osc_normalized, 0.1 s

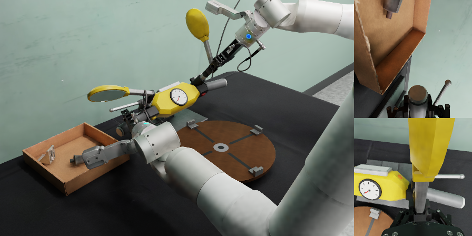R 613 -150 172, 60 20 -77, 22 -97 -8, 18. L 628 152 91, 88 -32 -36, 42 14 90, 29. Camera -103 646 613, 64 -58 -50, -67 -74 0

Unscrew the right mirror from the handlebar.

[0.000, 0.000, 0.000, -0.137, -0.044, 0.171, 1.00, 0.002, 0.000, 0.001, 0.000, 0.000, 0.000, 1.00]
